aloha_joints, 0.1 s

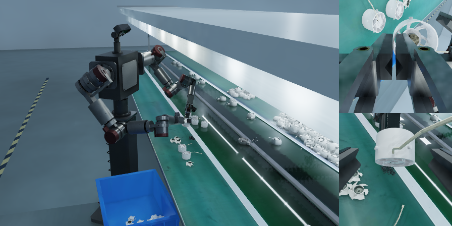R joints 128 -85 -71 -65 63 94 -92, 426 -61 168, 8 91 -40, 97 1 22, 73. L joints 46 85 -55 -82 -59 60 -75, 420 -7 149, 11 -84 -53, 31 -47 82, 3. Camera 934 -1742 871, -32 88 -34, 94 34 0
[0.811, 1.490, -0.961, -1.434, -1.031, 1.040, -1.301, 0.03, 2.234, -1.479, -1.233, -1.137, 1.104, 1.635, -1.598, 0.88]

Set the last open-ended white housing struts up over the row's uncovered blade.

[0.878, 1.495, -1.062, -1.313, -1.249, 0.949, -1.017, 0.01, 2.215, -1.477, -1.180, -0.999, 1.194, 1.623, -1.744, 0.90]
